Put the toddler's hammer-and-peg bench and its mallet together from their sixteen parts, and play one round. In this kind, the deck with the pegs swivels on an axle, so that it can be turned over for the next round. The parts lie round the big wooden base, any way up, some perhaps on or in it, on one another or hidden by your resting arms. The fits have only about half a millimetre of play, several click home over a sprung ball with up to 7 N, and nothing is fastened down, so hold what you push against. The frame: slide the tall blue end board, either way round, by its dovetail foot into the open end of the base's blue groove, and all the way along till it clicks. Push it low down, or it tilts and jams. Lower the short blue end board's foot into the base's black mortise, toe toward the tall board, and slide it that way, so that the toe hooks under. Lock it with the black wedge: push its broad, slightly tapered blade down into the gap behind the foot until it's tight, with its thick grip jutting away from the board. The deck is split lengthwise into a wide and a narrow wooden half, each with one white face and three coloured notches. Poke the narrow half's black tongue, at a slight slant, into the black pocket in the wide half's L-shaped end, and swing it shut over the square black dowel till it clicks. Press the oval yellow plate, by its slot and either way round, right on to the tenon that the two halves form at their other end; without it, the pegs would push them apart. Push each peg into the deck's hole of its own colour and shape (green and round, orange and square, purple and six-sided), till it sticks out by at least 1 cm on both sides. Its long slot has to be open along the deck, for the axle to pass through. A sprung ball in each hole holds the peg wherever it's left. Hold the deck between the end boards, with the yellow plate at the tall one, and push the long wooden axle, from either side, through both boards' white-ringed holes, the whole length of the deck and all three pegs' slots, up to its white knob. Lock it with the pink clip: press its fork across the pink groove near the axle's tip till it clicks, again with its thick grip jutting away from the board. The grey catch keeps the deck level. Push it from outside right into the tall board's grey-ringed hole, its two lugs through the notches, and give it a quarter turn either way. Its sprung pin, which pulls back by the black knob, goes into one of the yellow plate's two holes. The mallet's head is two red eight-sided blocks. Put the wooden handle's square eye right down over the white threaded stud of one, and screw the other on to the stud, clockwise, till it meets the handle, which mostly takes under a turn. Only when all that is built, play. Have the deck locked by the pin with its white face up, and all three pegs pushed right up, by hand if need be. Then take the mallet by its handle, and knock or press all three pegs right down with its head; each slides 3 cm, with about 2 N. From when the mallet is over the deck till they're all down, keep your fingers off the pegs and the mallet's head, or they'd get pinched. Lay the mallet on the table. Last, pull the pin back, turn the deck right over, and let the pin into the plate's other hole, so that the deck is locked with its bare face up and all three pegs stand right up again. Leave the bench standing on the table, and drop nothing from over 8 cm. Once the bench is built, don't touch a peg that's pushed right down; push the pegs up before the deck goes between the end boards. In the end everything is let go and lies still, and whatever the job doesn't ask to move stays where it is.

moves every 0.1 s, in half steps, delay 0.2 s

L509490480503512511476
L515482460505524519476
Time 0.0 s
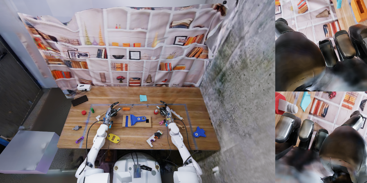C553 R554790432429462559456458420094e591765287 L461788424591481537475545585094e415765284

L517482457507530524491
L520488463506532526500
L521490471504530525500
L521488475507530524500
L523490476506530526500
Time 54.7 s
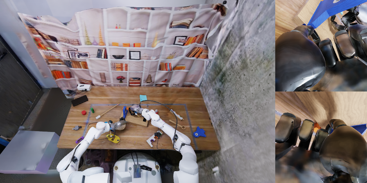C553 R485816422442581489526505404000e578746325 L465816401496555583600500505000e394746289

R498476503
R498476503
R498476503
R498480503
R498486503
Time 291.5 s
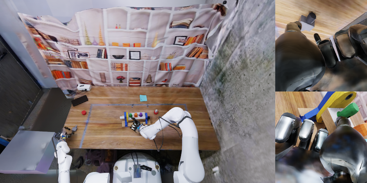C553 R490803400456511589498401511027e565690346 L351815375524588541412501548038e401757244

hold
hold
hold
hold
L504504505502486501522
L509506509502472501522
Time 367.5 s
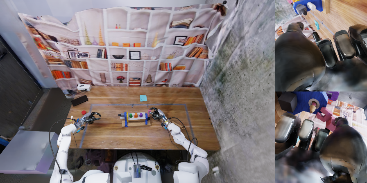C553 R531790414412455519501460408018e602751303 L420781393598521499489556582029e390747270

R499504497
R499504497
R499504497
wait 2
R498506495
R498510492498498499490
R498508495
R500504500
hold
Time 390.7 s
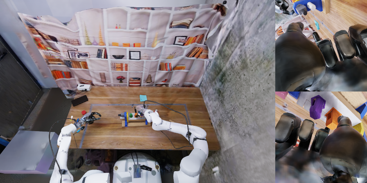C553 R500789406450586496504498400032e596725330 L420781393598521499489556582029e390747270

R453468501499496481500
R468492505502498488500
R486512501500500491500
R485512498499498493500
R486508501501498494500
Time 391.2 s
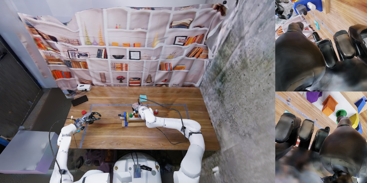C553 R493784407461592496504497400032e588718337 L420781393598521499489556582029e390747270

R487506502501500494500
R487508499499500493500
R488506500
R493500501
hold
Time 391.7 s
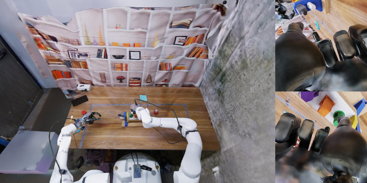C553 R490786406465594495504496400032e583718339 L420781393598521499489556582029e390747270

R497496501
R497496501
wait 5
R497512498
R492520498
R491526495
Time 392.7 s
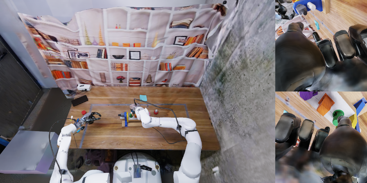C553 R490786407466594496504497400032e582718340 L420781393598521499489556582029e390747270

R493524496
R497516498
R495514497
R495516497
R493518496
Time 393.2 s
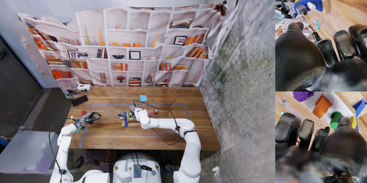C553 R489790407466594496504497400032e580720339 L420781393598521499489556582029e390747270

R495518497
R497510498501500498485
R498506499501500498485
R499504497500500500494
hold
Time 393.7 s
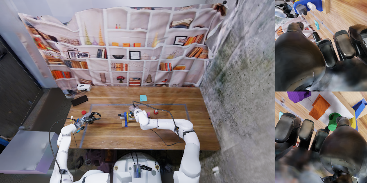C553 R488793406466594496504497400023e579722339 L420781393598521499489556582029e390747270

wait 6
R498498499
R497496501
R499494502
R498490503
R497488505502498501500
R497486505
R497488505
R495490504
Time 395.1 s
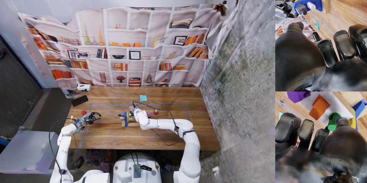C553 R488792406466594496504497400023e579721339 L420781393598521499489556582029e390747270

R497490505
R497490505
R497490505
R497494505
R497494505
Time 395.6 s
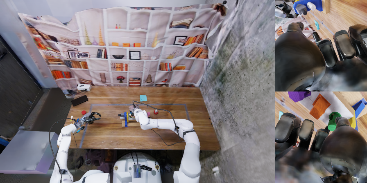C553 R488792406466594496504497400023e579721339 L420781393598521499489556582029e390747270

R498494503
R498494503
R498496503
R498496503503500499514
R498496503503500499514
R499498502500500500507
R504510493
R506510494
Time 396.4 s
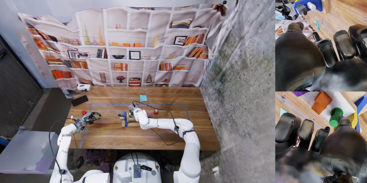C553 R487790408466594498504499400031e579721340 L420781393598521499489556582029e390747270

R505510496
R504508497
R502506497
hold
hold
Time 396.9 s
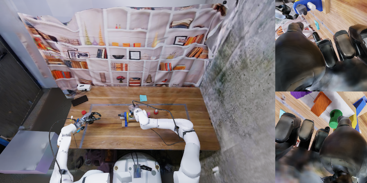C553 R487791407466594497504498400031e579720340 L420781393598521499489556582029e390747270

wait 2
R497478496
R496456495
R523430508502502508529
R555418521503506515529
R574432528504510518516
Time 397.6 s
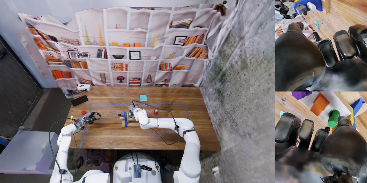C553 R488785405465593495505497400045e583719339 L420781393598521499489556582029e390747270

R568448526505508516500
R561466518501508514500
R566474521502510513500
R570478523502510513500
R569484520502510513500
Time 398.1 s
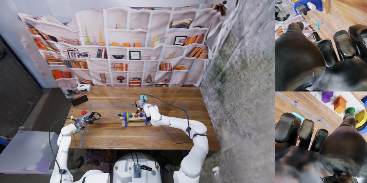C553 R505774411453588500497498400060e599717332 L420781393598521499489556582029e390747270

R571492521504512509500
R572500522502514508500
R567504519501514507500
R568510522502514505500
R571518521503514504500
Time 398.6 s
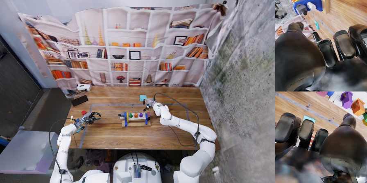C553 R522774415446584505487498401060e609719323 L420781393598521499489556582029e390747270

R567524519502514501500
R565530518500516500500
R563534519500516500500
R564536517501514498500
R560540515499514497500
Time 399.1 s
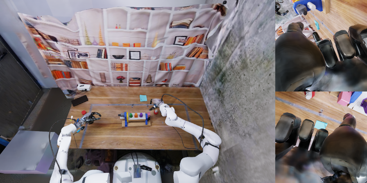C553 R537780419446583512475499403060e614721317 L420781393598521499489556582029e390747270

R557546516499514497500
R555546517499512497500
R554550514498512495500
R551550515498512495500
R543550513498510495500
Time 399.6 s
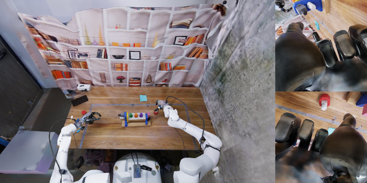C553 R551790423450585517465499406060e615724314 L420781393598521499489556582029e390747270

R526534507499506497500
R518528505499504497500
R515526506499504497500
R515528506
R511524504501504498500
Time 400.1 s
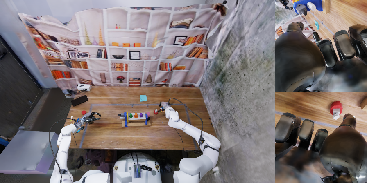C553 R558799425454587519460499409060e614726314 L420781393598521499489556582029e390747270

R511520504
R507516504
R507512504499502497500
R507512504
R504512505
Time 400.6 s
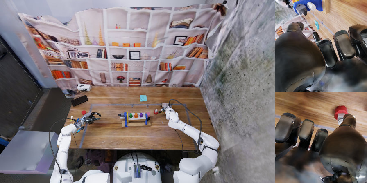C553 R561804425456587520458499409060e613728314 L420781393598521499489556582029e390747270

R506508506
R503504504
hold
hold
hold
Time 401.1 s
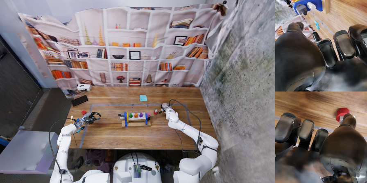C553 R562806426456588520457499410060e612729314 L420781393598521499489556582029e390747270

R490518506500502500500
R479536509
R473548508
R475550509500502500500
R485530506
R487528502
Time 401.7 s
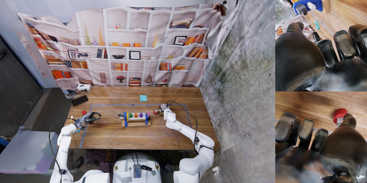C553 R558813428456587521456500410060e608733316 L420781393598521499489556582029e390747270

R489526508
R485528506
R489524503
R492520502
R492516502
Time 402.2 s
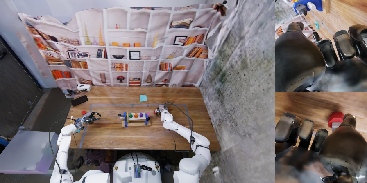C553 R555819429456587521456499410060e603736318 L420781393598521499489556582029e390747270

R495510502
R494510503
R494512503
R492514502
R496510503
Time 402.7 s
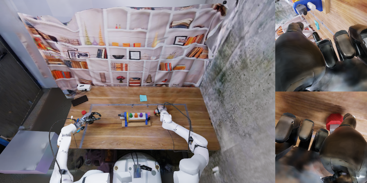C553 R553822430456587521456499410060e601738319 L420781393598521499489556582029e390747270

R499504502500502500460
R500502500500502500460
R500500500500500500462
R500500500500500500462
R500500500500500500462
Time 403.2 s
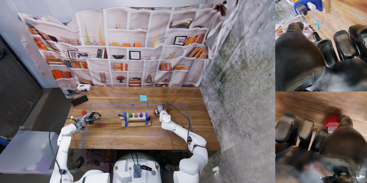C553 R553824430456587521455499411040e600738319 L420781393598521499489556582029e390747270

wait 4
R500476500
R500452500
R493410505502490505490
R488384509504482509490
R475376511507474513490
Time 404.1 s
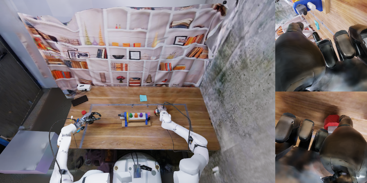C553 R552817429455587519457497410040e603735319 L420781393598521499489556582029e390747270

R458382509507470513490
R435400502507466513490
R419412501507466513490
R420434492503470511490
R431448492503476506490
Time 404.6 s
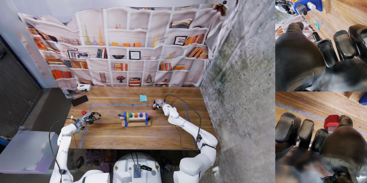C553 R539793429442581508482497402040e611725318 L420781393598521499489556582029e390747270

R432456490503478506490
R454470493503486504490
R455474486501486503490
R445472479501482503490
R428466473503478504490
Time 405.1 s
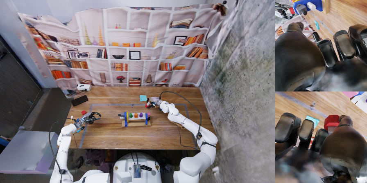C553 R527784426438579500498498400040e610723320 L420781393598521499489556582029e390747270

R454476484503486502490
R457480478503486502490
R450480467503482502490
R436474455503476502490
R457482471502484501490
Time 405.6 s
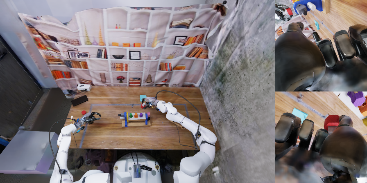C553 R514779420437577492512500401040e609722322 L420781393598521499489556582029e390747270

R463486468502484501490
R459488454502480501490
R448486441502476501490
R468490464503486499490
R477496460503484499490
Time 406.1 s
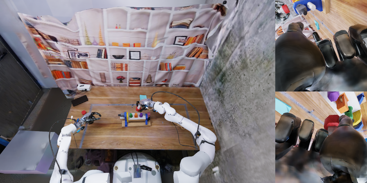C553 R503776410439577482529501404040e609722322 L420781393598521499489556582029e390747270

R474502444503480499490
R468504430502476497490
R480504454501484498490
R490512453501482498490
R496520445504478497490
